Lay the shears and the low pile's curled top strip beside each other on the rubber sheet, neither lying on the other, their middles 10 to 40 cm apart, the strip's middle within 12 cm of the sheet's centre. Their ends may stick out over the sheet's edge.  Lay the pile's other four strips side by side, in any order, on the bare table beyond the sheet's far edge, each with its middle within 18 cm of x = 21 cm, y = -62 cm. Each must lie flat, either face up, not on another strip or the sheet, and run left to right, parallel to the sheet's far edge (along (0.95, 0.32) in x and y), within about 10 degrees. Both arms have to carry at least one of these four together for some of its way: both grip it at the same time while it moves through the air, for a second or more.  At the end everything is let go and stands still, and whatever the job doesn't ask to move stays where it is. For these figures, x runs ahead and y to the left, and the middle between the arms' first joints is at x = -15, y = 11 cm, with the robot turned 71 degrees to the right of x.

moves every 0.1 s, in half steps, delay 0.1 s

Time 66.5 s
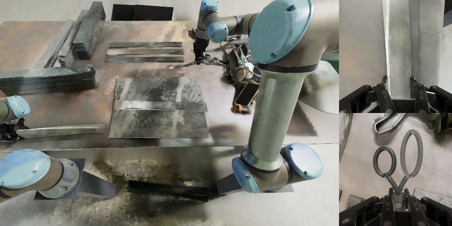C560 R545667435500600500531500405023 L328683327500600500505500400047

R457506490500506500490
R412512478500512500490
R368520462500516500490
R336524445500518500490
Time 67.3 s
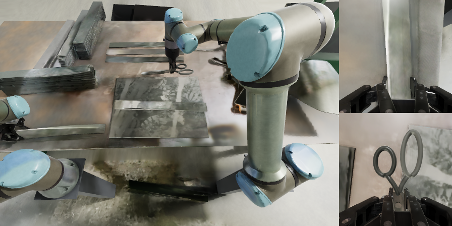C560 R503672419500600500514500401023 L328683327500600500505500400047

R354526403500516500490
R388522420500514498490
R431516448500508498490
R472510477
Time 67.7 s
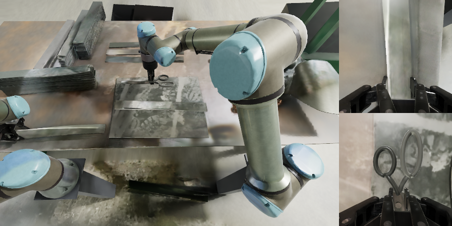C560 R478676403500600500504500400023 L328683327500600500505500400047

R495506492
R502504500
R502504500
R502504500
R502504500
R502504500
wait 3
R500512500
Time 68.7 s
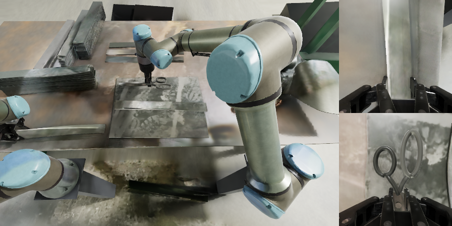C560 R476677401500600500503500400023 L328683327500600500505500400047

R500522500
R500524500
R500514500
R500506500500500500522
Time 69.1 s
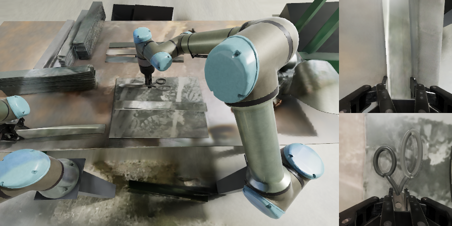C560 R476680401500600500503500400023 L328683327500600500505500400047

R500502500500500500522
R500498500500500500522
R500494500498500500515
R489468493498500500523
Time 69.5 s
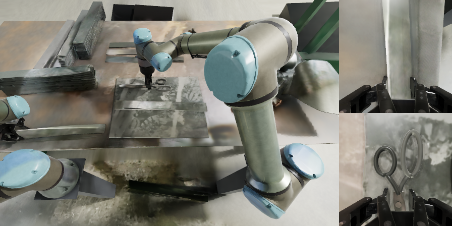C560 R476681401500600500503500400044 L328683327500600500505500400047

R477440488500500502521
R445418471502500502520
R422414457500498500508
R405416447
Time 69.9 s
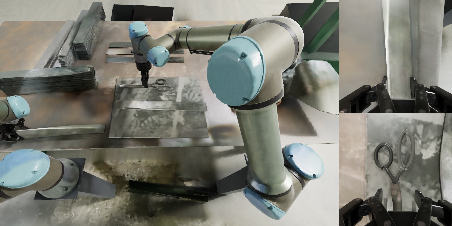C560 R470671398500600500503500400066 L328683327500600500505500400047

R405420447
R421440455
R434450464
R466474479
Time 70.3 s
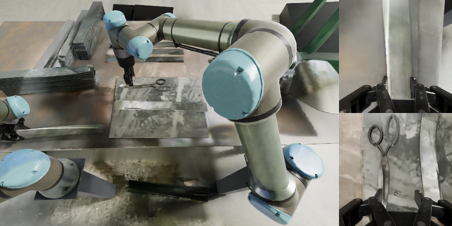C560 R454658390500600500504499400066 L328683327500600500505500400047

R483488490
hold
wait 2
R468514475
R393550408500498500500
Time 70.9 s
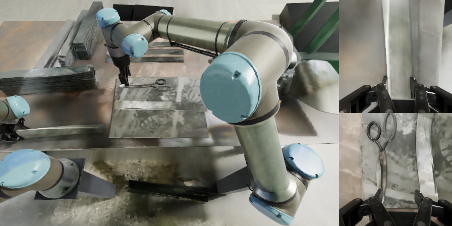C560 R451655387500600499504499400066 L328683327500600500505500400047

R310598315500494500500
R351578349
R350590315
R365592304500498502500
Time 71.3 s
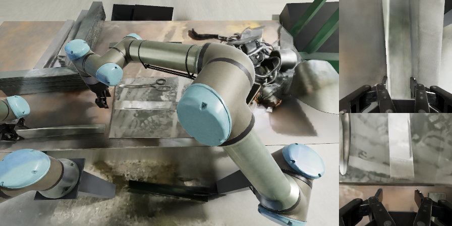C560 R426668363501600499506499400066 L328683327500600500505500400047

R381584320
R440552391
R480516462
R483512469
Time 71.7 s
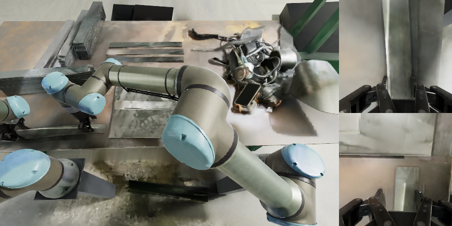C560 R409681336500600500507500400066 L328683327500600500505500400047

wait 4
R500502500
R500504500
R500506498
R500508498500502500500
R502508498
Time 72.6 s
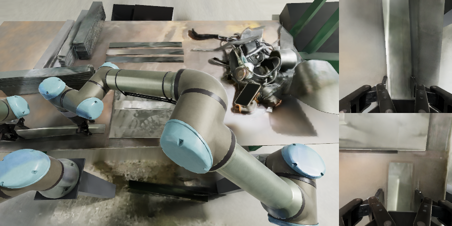C560 R407682334500600500507500400066 L328683327500600500505500400047

R502508498
R502506498500502498500
R500506498
R500506498
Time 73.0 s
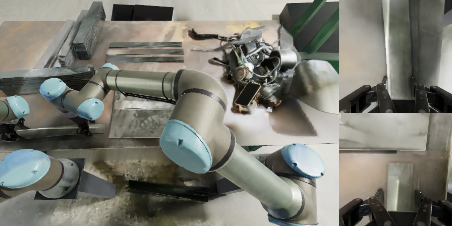C560 R408683334500600500506499400066 L328683327500600500505500400047

hold
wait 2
R500502498
hold
R500504500
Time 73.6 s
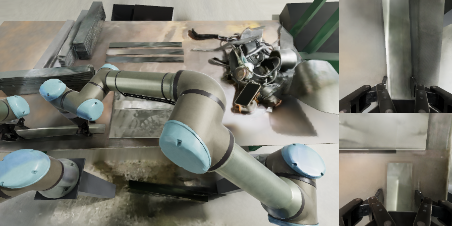C560 R407684334500600500506500400066 L328683327500600500505500400047

R502504500
R502504500
hold
R500500500
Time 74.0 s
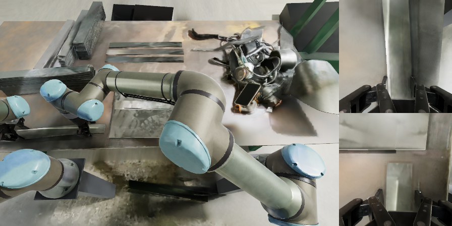C560 R408684334501600500506500400066 L328683327500600500505500400047

R500502500
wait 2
R500504500
hold
R500504500
R500500500
hold
R500498500
hold
R500494500
R500490500
R500490500
